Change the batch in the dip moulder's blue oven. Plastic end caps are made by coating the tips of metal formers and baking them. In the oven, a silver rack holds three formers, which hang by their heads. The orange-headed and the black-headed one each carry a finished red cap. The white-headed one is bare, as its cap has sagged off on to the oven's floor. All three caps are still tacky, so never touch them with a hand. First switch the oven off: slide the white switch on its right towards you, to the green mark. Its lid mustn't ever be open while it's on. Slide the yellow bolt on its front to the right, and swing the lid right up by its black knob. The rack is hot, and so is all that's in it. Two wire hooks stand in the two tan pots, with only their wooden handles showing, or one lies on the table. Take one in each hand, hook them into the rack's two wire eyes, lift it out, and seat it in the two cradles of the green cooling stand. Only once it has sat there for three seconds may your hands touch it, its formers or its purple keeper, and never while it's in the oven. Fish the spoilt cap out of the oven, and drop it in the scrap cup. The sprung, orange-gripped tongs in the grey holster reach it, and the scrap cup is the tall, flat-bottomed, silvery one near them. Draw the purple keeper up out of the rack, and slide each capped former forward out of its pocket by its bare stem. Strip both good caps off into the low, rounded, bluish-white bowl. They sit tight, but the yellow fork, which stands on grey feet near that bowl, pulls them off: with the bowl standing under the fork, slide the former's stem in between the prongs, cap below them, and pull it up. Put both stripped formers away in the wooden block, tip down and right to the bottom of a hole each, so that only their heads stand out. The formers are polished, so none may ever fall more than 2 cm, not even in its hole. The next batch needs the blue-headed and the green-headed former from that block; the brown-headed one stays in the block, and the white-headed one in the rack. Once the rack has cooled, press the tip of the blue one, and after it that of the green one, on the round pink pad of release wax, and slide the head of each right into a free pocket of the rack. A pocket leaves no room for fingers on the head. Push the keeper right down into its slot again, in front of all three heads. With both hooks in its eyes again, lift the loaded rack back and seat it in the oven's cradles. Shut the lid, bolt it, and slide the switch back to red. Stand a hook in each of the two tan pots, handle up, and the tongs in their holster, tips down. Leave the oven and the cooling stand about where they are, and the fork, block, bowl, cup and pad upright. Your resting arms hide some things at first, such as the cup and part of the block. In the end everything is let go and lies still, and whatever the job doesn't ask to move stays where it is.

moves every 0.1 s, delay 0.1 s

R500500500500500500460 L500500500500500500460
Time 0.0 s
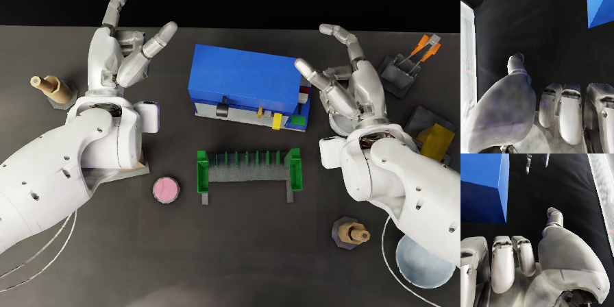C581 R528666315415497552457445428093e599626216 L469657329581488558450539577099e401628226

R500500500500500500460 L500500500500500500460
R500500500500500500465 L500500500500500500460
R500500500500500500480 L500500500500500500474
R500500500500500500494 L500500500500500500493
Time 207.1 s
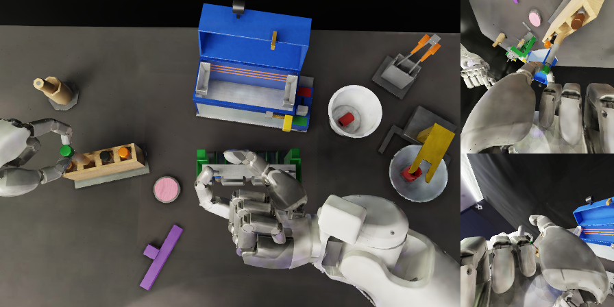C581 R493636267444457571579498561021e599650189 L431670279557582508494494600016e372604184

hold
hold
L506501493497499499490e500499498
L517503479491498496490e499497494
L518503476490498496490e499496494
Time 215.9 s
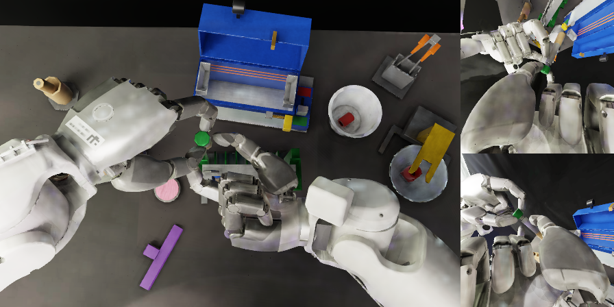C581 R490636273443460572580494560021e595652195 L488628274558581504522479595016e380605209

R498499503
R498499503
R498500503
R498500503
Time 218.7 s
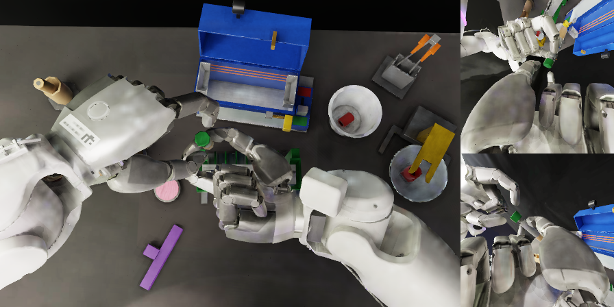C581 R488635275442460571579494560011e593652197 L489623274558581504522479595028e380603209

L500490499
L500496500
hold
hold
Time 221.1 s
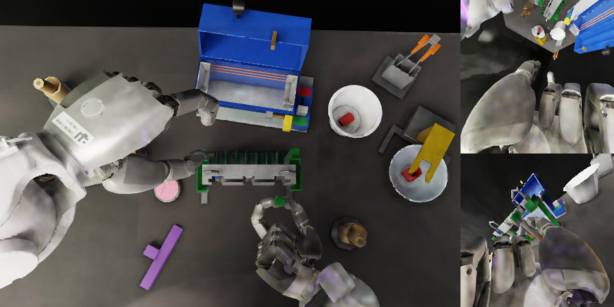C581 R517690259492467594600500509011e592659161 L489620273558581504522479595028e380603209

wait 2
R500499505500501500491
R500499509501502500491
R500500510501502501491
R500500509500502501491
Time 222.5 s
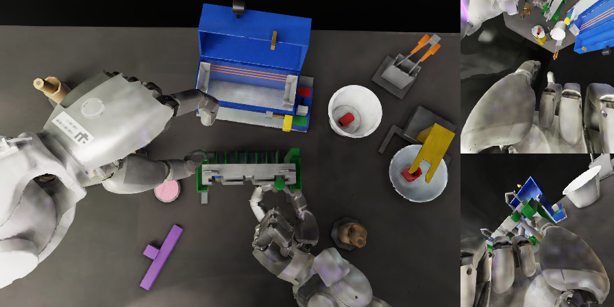C581 R517690266497466594600501503011e588662164 L489620273558581504522479595028e380603209

R501500504
R501500504
R500500504499501500491
R500500503
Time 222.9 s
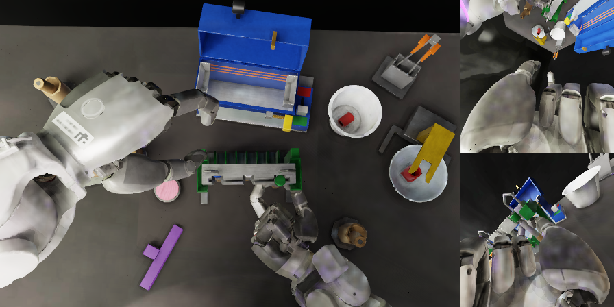C581 R517690268499467594600501501011e587662164 L489620273558581504522479595028e380603209

R500500503
R500500504500501500491
R500500503
R500500503
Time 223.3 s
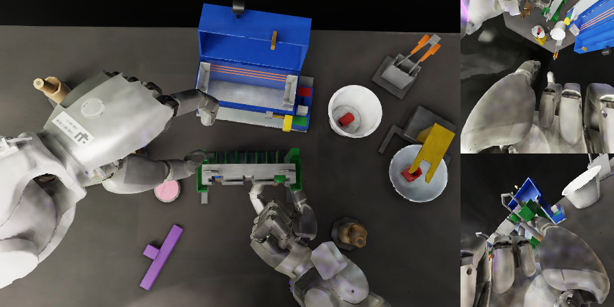C581 R517690269500467594600501500011e586663165 L489620273558581504522479595028e380603209

R500500504
R500500504500501500491
R500500504
R500500503
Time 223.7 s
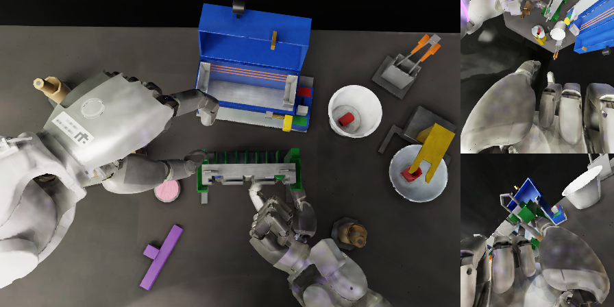C581 R517690270501466594600501499011e586663166 L489620273558581504522479595028e380603209

hold
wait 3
R500500501
R500500503500499500491
R500500502
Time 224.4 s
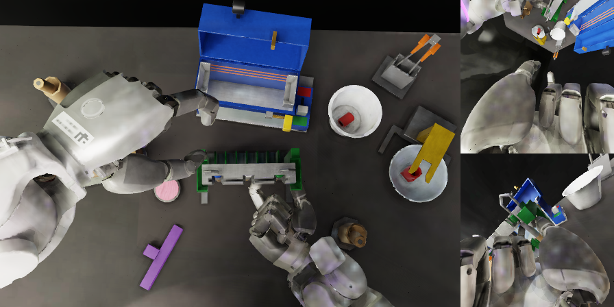C581 R517690271501466594600501500011e585664166 L489620273558581504522479595028e380603209

hold
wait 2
R500500500500500500514
R500500500500500500514
R500500500500500500510
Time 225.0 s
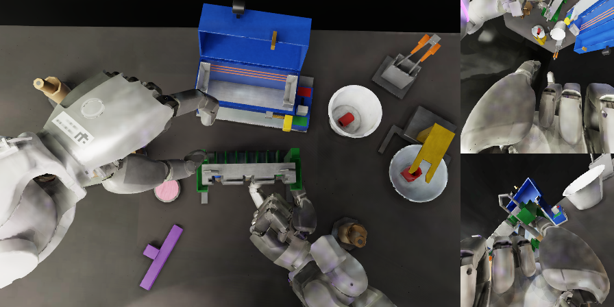C581 R517690271500466594600501500019e586664167 L489620273558581504522479595028e380603209

hold
hold
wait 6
R500501488500497500500e507495495
R500502466500491500500e519487485
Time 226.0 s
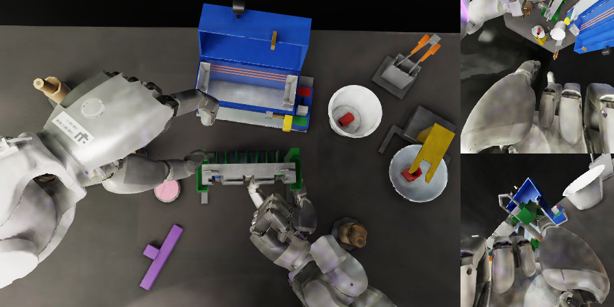C581 R517690269498466594600501502021e587662165 L489620273558581504522479595028e380603209

R500503462500491499500e520485484
R500503481499496499500e509492492
R500501496
hold
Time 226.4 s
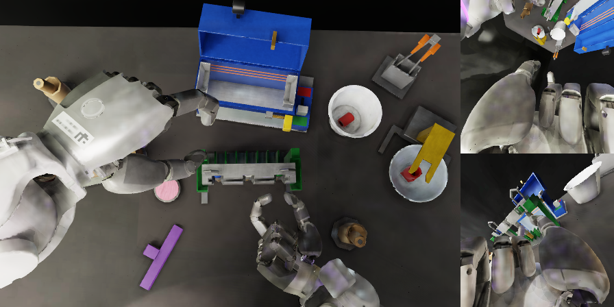C581 R517691260491467594599501510021e592659162 L489620273558581504522479595028e380603209

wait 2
R499499500501499499500e501500501
R497496499503497497500e503498502
R493493497505495493500e505497504
R490491496506493490500e507495505
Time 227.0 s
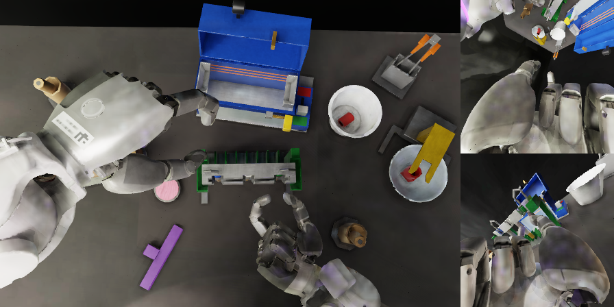C581 R515689259485464592599495514021e593658163 L489620273558581504522479595028e380603209

R489489495508491487500e509493507
R489488493511490484500e511492508
R489489492513489481500e513490509
R489490491514488479500e514488510
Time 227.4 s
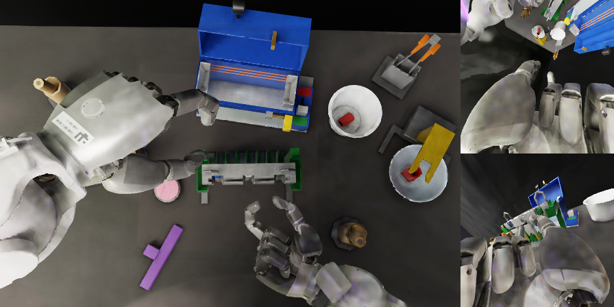C581 R510684256461456581591468526021e598654166 L489620273558581504522479595028e380603209

R491490491516489478500e514487510
R494491491518490476500e515486510
R496492491519490475500e515484509
R499493491520491475500e515483509
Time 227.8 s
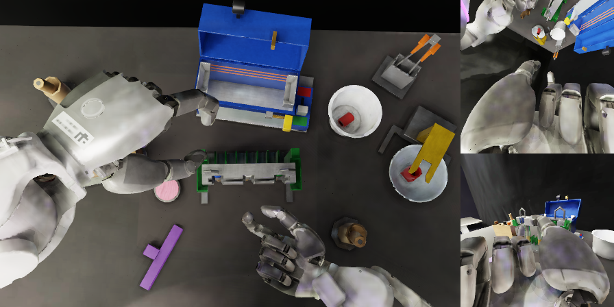C581 R507680252433456560568431526021e604648170 L489620273558581504522479595028e380603209

R502493493521492475500e514482508
R504492495521493476500e513482508
R505492496522494477500e513481507
R506491498522494479500e511482506
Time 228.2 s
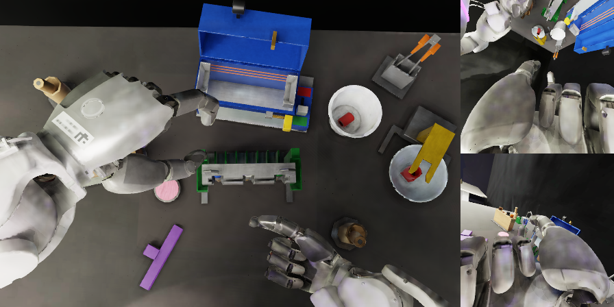C581 R508677249413469538535407504021e610640173 L489620273558581504522479595028e380603209

R507489499522495481500e510482505
R508488500521496482500e509482504
R507488500519497484500e508484502
R506488500518497487500e507486502
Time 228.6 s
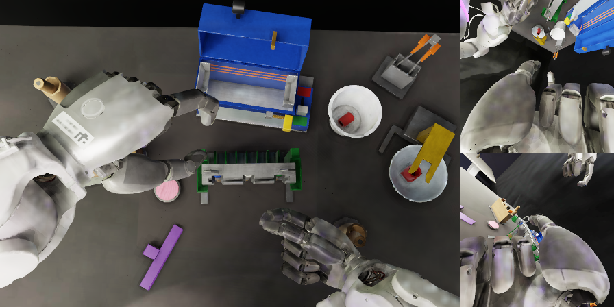C581 R511672248404484524510404475021e614633175 L489620273558581504522479595028e380603209

R505489500515497489500e505488501
R504491500512498491500e504490501
R502493500509499494500e503493501
R501495500505499497500e501496500
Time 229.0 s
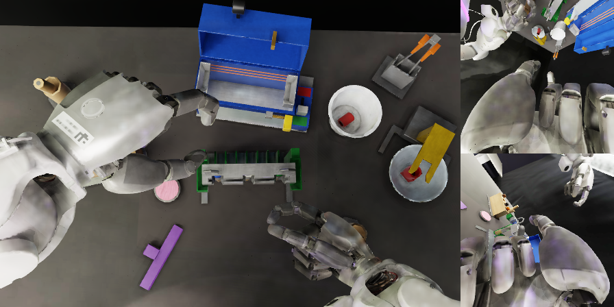C581 R513668248402493519498410457021e616629176 L489620273558581504522479595028e380603209

R501498500e501499500
hold
hold
hold
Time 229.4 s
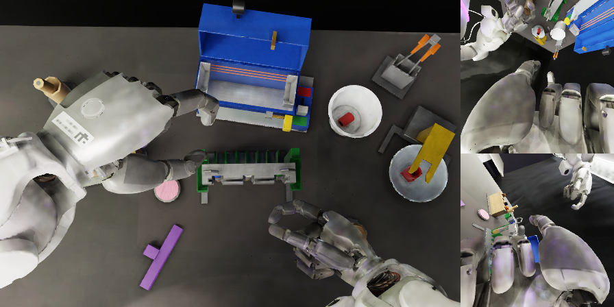C581 R513668248402493518498410456021e616628176 L489620273558581504522479595028e380603209

hold
R500500500502500499500e500500501
R500500500504499497500e501498502
R501501500507497495500e501496504
R502502499510495492500e502493506
R503502499512493490500e503490507
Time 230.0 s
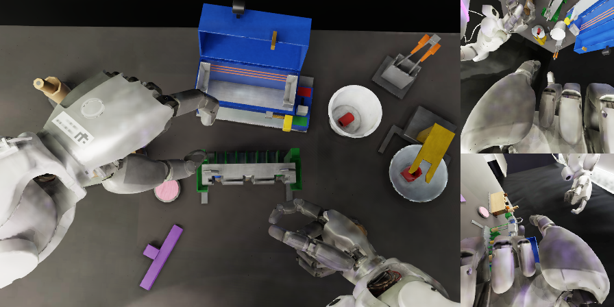C581 R513668248401500513493416447021e617626177 L489620273558581504522479595028e380603209

R505503499515492488500e503488507
R508504498517491486500e504486506
R511505498518490484500e504484505
R513506498520490483500e504483504
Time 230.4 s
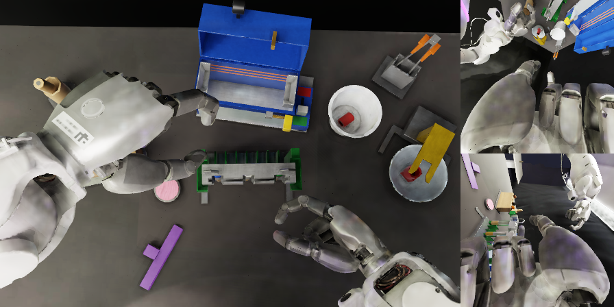C581 R516670247402519501486434426021e618620179 L489620273558581504522479595028e380603209

R516506498520489483500e504482502
R520508498520489483500e504482499
R522509497520489482500e503483496
R524509497518489482500e503484494
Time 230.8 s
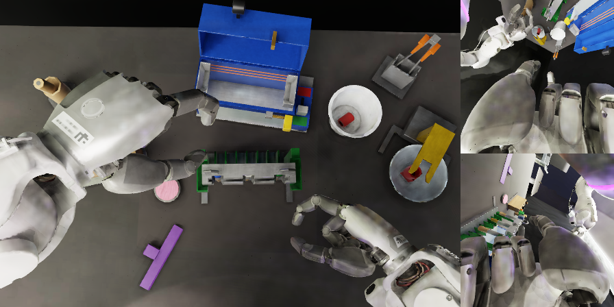C581 R525674245411546495487464408021e620613179 L489620273558581504522479595028e380603209

R525509497517489482500e503485492
R526510497517489482500e502487491
R526510497515489484500e502490490
R525510496513490485500e501492489
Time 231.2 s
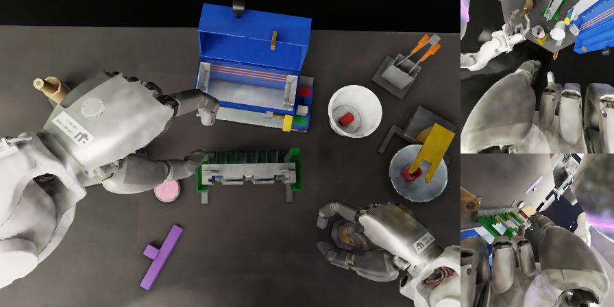C581 R536679244427569495498491400021e621607175 L489620273558581504522479595028e380603209

R523510496512491486500e501494489
R521509496510492487500e501495490
R518509495508493489500e500497490
R515508496507494491500e500499492
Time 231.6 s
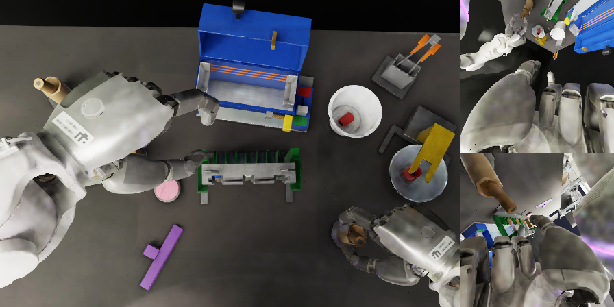C581 R545683242443582499510506401021e621605171 L489620273558581504522479595028e380603209

R512506497506495493500e500500493
R508504498504497495500e500501494
R504502499502498497500e500502496
Re500502497
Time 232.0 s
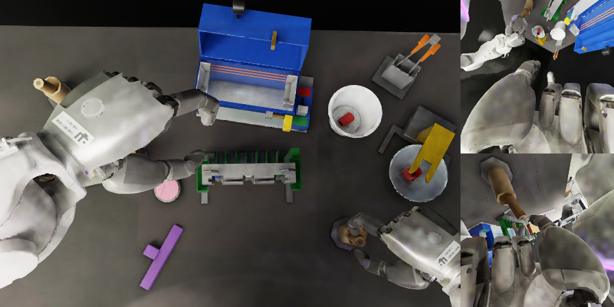C581 R549685241450586501515511402021e621604169 L489620273558581504522479595028e380603209

hold
hold
hold
hold
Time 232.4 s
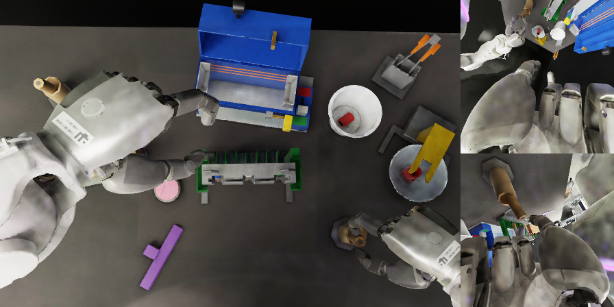C581 R549685241450587502516511402021e621605169 L489620273558581504522479595028e380603209

R502505500502499503511
R504511500504499507511
R502511499502500505505
R501509500500500502500
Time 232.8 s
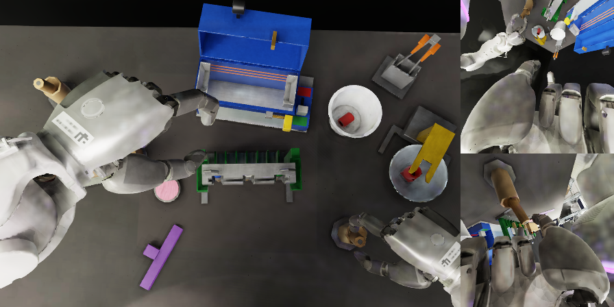C581 R550688241445583504516515402031e621605172 L489620273558581504522479595028e380603209

R501507501
R500506500
R500505500
R501504501
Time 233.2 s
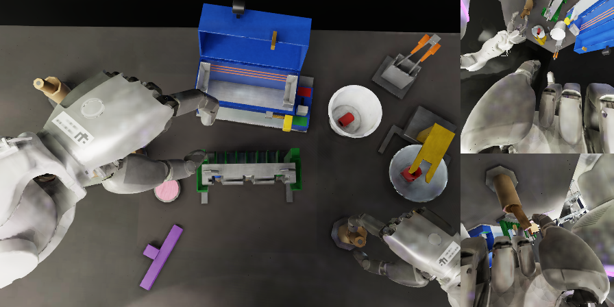C581 R550691241444583504516515402031e621606174 L489620273558581504522479595028e380603209

R500503501
hold
R500501500500500500468
R501500500500500500468
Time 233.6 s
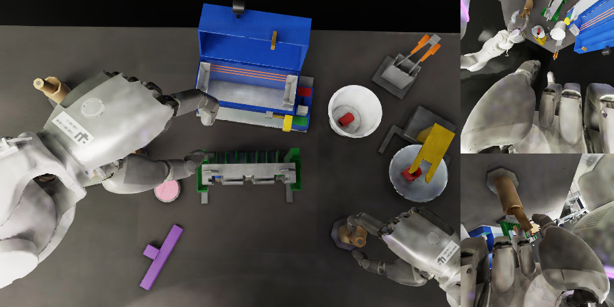C581 R551692242444583504516515402017e621606175 L489620273558581504522479595028e380603209

R500500500500500500485
R500500500500500500485
R500500500500500500485
R501494501499500501490
R501488502498500502490
R501486502498500503490
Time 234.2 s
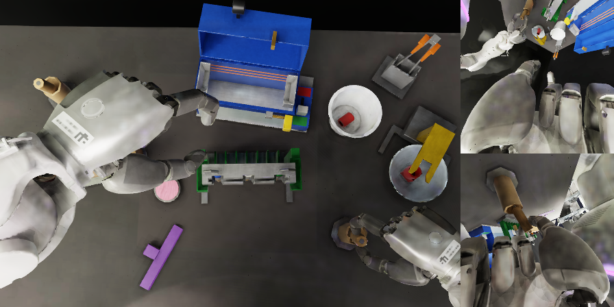C581 R551690242443582502516514402017e621606174 L489620273558581504522479595028e380603209

R501489502498500502490
R501490502497500502490
R501487502497500502490
R501486502498500502490
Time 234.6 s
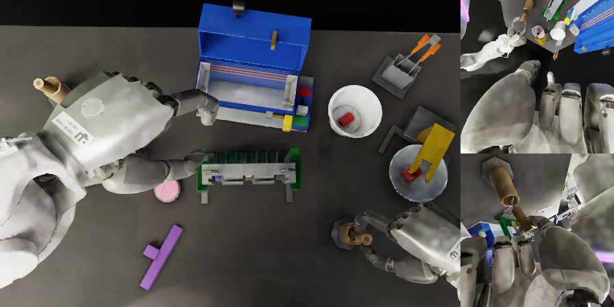C581 R551684243441580499515510402017e621605171 L489620273558581504522479595028e380603209

R502486502497500502490
R501492501
R500492501499500502490
R501488501498500502490
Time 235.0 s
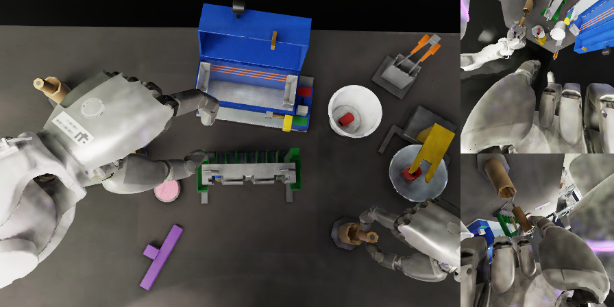C581 R552680243438579496515507401017e621604168 L489620273558581504522479595028e380603209

R501486501498500502490
R501486501498500502490
R501486502498500502490
R500488502
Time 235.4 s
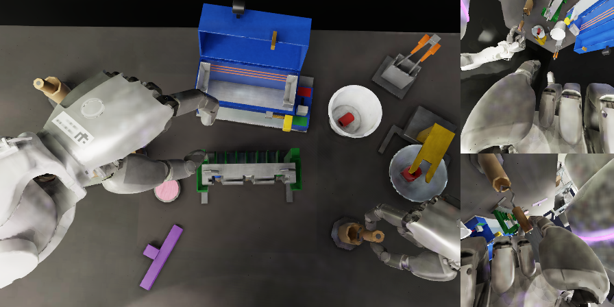C581 R553674244436577494515505401017e621604165 L489620273558581504522479595028e380603209

R500488500
R500486500
R500486500
R500488500
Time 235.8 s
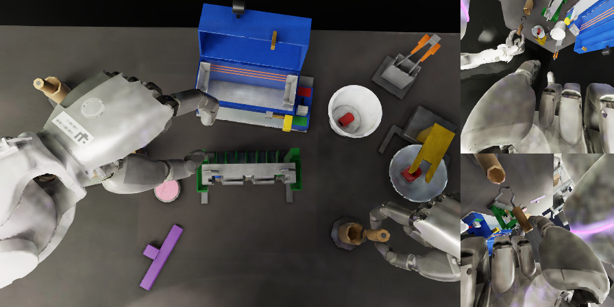C581 R553669244436577494515505401017e621604163 L489620273558581504522479595028e380603209

R500494500
hold
hold
hold
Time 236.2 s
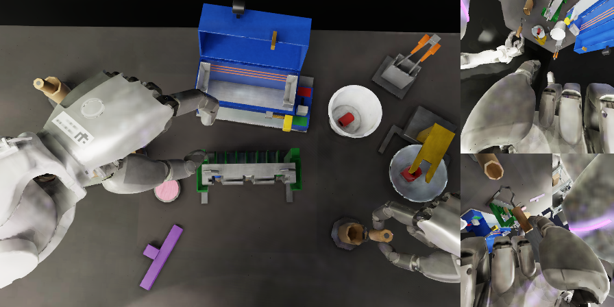C581 R553667244436577494515505401017e621604162 L489620273558581504522479595028e380603209

R512506515499509501490e501499504
R542520545499529501490e501498512
R567531559499542500490e502499517
R559527542498533499490e501500514
R525512515499513499490e500501506
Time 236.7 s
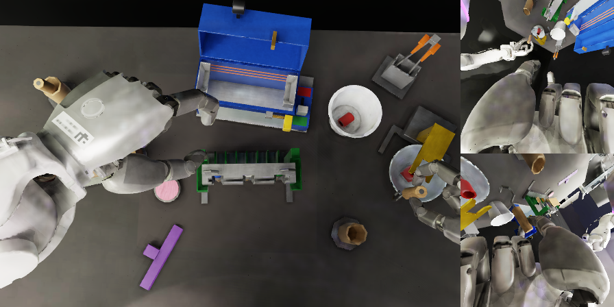C581 R575677264440577523467503406017e621603166 L489620273558581504522479595028e380603209

R503502502
hold
hold
hold
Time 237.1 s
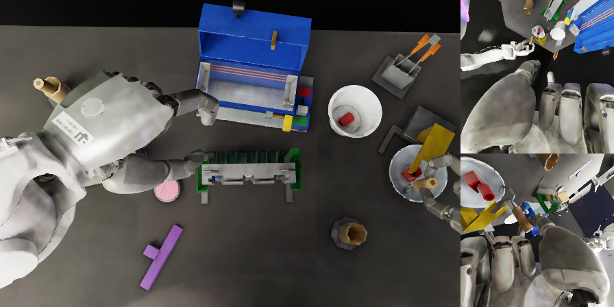C581 R576678265441577525465503406017e621604168 L489620273558581504522479595028e380603209

R502506503
R504511505500499501490
R503512505
R501507503
R503503504
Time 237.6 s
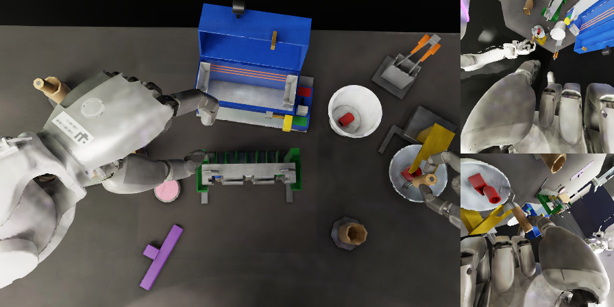C581 R577682266440576524466503406017e621605172 L489620273558581504522479595028e380603209

R505504508
R505503509
R505500509
R505499509
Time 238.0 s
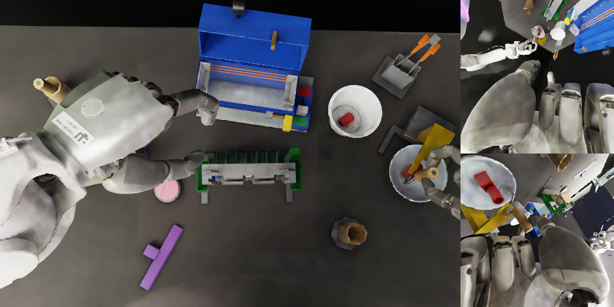C581 R580683270440576524466502406017e621606175 L489620273558581504522479595028e380603209

R505500509
R505500509
R505500509
R500500500
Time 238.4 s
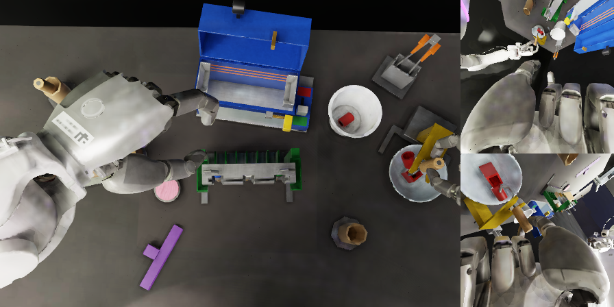C581 R582683274440576524466502406017e621606176 L489620273558581504522479595028e380603209

R494499491
R495499491
R495499491
R494499490
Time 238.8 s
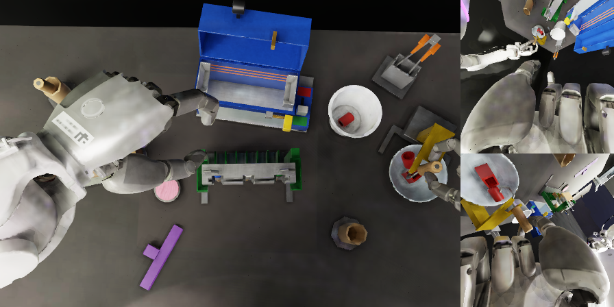C581 R579682270440576524466502406017e621606175 L489620273558581504522479595028e380603209

R495500491
R497500494
R498494496
R498489496
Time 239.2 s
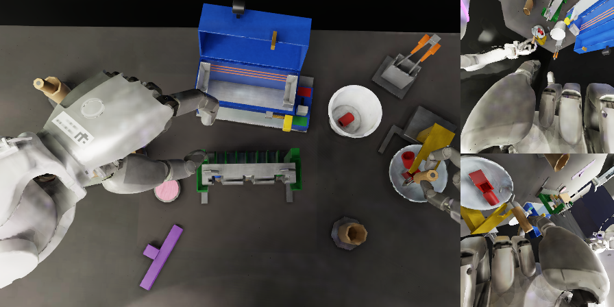C581 R578681268440576524466502406017e621605172 L489620273558581504522479595028e380603209

R498488496
R498491497
R498490497
R498488497
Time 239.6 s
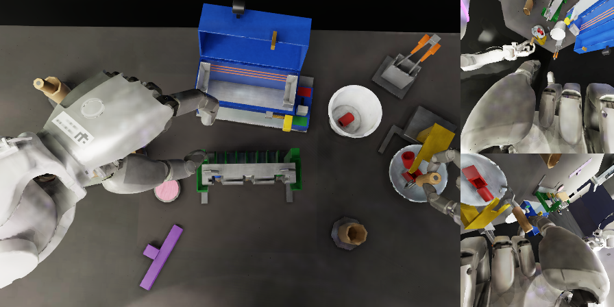C581 R577676266440576524466502406017e621604168 L489620273558581504522479595028e380603209

R499489497
R500495498
hold
hold
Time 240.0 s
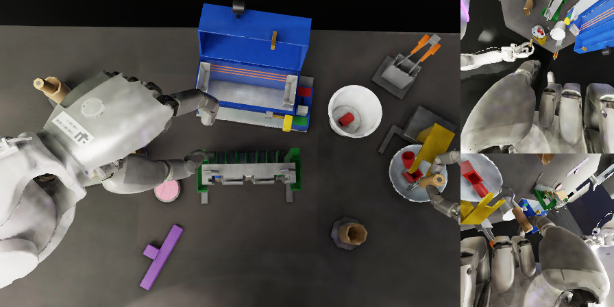C581 R576673265440576524466502406017e621603165 L489620273558581504522479595028e380603209

hold
L499506502499500499500e500501500
L497523508497500497500e499505499
L491547513495499495500e499509497
L484569511494499494500e498513494
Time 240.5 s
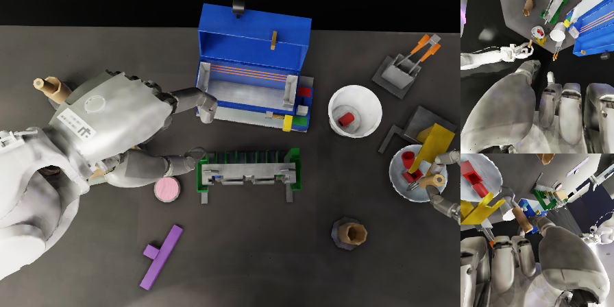C581 R576673265440576524466502406017e621603165 L487631277562578501521482596028e380605208

L477588502494501495500e497515492
L470602486494503497500e497515491
L463606466495505500500e496515489
L459602446496508501500e496513487
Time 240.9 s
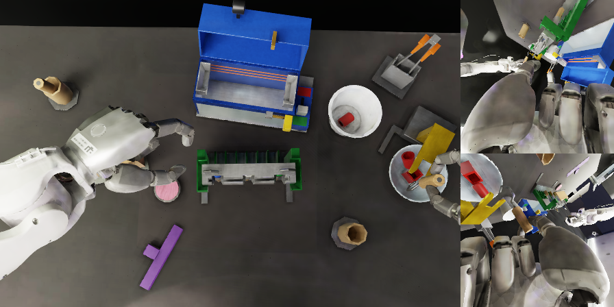C581 R576673265440576524466502406017e621603165 L474674271565575492525489596028e379611205

L459590433496511502500e497511488
L462572429497512502500e497509489
L470551438497510502500e498506491
L482528461498506501500e499503494
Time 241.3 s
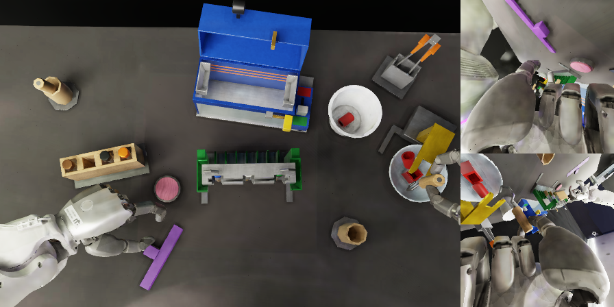C581 R576673265440576524466502406017e621603165 L458706242561576478541494591028e378615200

L493509486e499501498
L499501497
hold
hold
